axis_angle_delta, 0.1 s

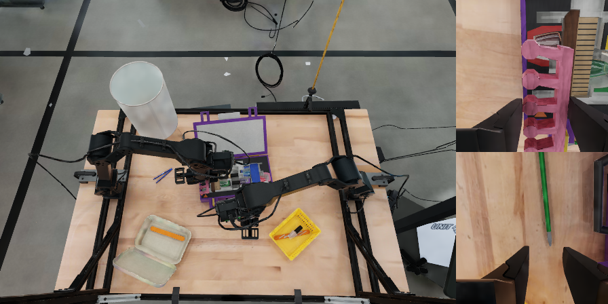R -104 -58 87, 0 0 -100, 100 -1 0, 24. L 16 105 101, 0 0 -100, 12 -99 0, 34. Camera -299 4 1055, 41 1 -91, 1 -100 -1

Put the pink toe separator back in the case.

right position: -1.4 0.2 0.1; rotation: 0.01 0.00 1.00 2.8; gripper: 2.4
left position: 1.0 -3.4 0.2; rotation: -0.49 -0.73 -0.47 0.2; gripper: 0.0
